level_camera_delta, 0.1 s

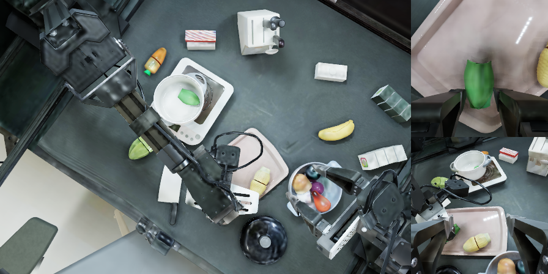R 173 527 -30, -63 54 56, 73 19 65, 65. L 33 713 -75, 8 100 0, 99 -8 -12, 31. Camera 731, -1 99 10, 100 1 0

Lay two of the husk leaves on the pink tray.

R500500500500500500500 L501478508499506501490
